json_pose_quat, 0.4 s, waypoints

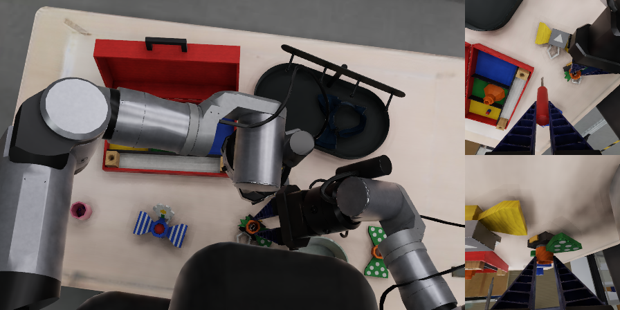R 217 -32 40, -17 59 -79, -96 -28 0, 26. L 293 17 159, -1 4 -100, -85 -52 -1, 18. Camera 137 10 1222, 18 2 -98, 14 -99 0
{"right": {"position": [0.217, -0.032, 0.040], "rotation": [0.195, -0.757, 0.567, 0.261], "gripper": 0.026}, "left": {"position": [0.293, 0.017, 0.159], "rotation": [0.014, -0.873, 0.487, 0.016], "gripper": 0.018}}

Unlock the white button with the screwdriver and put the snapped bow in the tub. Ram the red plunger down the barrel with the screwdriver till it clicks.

{"right": {"gripper": 0.000}, "left": {"position": [0.266, 0.000, 0.163], "rotation": [0.018, -0.959, 0.283, 0.010], "gripper": 0.000}}
